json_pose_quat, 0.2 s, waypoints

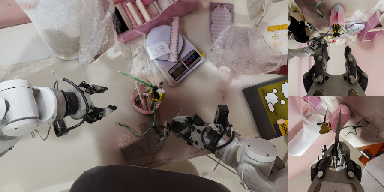R 333 -78 146, 40 81 -44, -73 -1 -69, 12. L 352 116 235, 30 -62 -72, 89 45 -1, 49. Camera 188 -3 1013, 23 3 -97, 12 -99 0
{"right": {"position": [0.333, -0.078, 0.146], "rotation": [0.527, -0.709, 0.465, 0.063], "gripper": 0.012}, "left": {"position": [0.352, 0.116, 0.235], "rotation": [0.314, 0.486, 0.791, -0.200], "gripper": 0.049}}

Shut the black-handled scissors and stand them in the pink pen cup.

{"right": {"position": [0.334, -0.078, 0.147], "rotation": [0.513, -0.616, 0.578, 0.149], "gripper": 0.000}, "left": {"gripper": 0.050}}
